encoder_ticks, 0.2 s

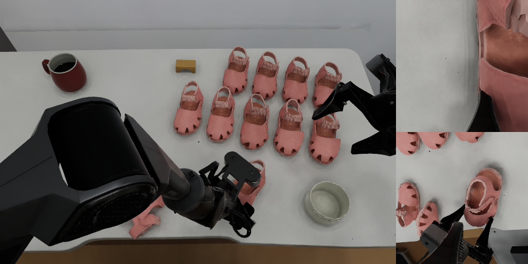R joints -11 96 -46 40 51 -9, 282 -241 225, 11 48 -87, -45 -76 -47, 96. L joints -62 136 -58 -35 -11 18, 214 -58 44, 29 -34 -90, -72 -70 3, 60. Camera -8 24 712, 52 -1 -86, -3 -100 0
1923,3139,1527,2500,2630,1941,96,1345,3595,1392,1648,1917,2257,60

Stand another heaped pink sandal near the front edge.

1899,3131,1538,2483,2643,1927,97,1335,3621,1388,1684,1866,2214,19
